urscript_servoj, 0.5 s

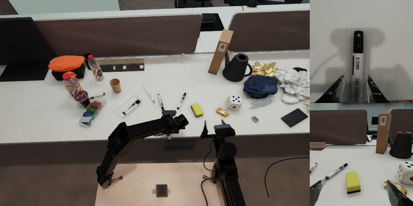R joints 3 0 -1 3 -1 0, 245 -285 161, 100 6 0, 6 -100 0, 88. L joints -60 120 91 -49 -22 -56, 274 -55 33, 41 0 -91, -3 -100 -1, 31. Camera -145 14 969, 54 1 -84, -1 -100 -2
servoj([0.0514, -0.0024, -0.0169, 0.0565, -0.0247, 0.0052]) # right
rq_move(0) # right
servoj([-1.0470, 2.0924, 1.5891, -0.8514, -0.3787, -0.9789]) # left
rq_move(164) # left

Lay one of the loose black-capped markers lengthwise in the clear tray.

servoj([-1.0425, 2.1165, 1.5453, -0.7751, -0.3632, -0.9634]) # left
rq_move(168) # left
